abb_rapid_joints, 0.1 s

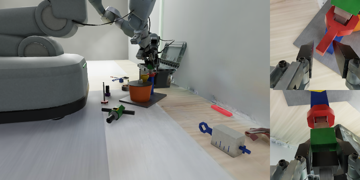R joints 3 68 -81 97 -80 22 -42, 429 77 190, 37 34 -86, -67 74 0, 32. L joints 19 -58 32 -47 -12 -19 71, 467 114 145, -16 -68 -71, -97 23 0, 27. Camera 107 -903 331, 21 94 -27, 98 -22 0
T_ROB_R: MoveAbsJ [3.1,67.6,-80.7,96.6,-80.5,22.0,-41.9], vmax, fine, tool0;
T_ROB_R: g_MoveTo 32.4;
T_ROB_L: MoveAbsJ [19.4,-58.3,32.4,-47.4,-11.8,-18.6,70.8], vmax, fine, tool0;
T_ROB_L: g_MoveTo 27.2;

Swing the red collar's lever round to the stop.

T_ROB_R: MoveAbsJ [5.1,66.5,-79.3,99.9,-77.9,23.7,-44.0], vmax, fine, tool0;
T_ROB_R: g_MoveTo 0.0;
T_ROB_L: g_MoveTo 26.1;
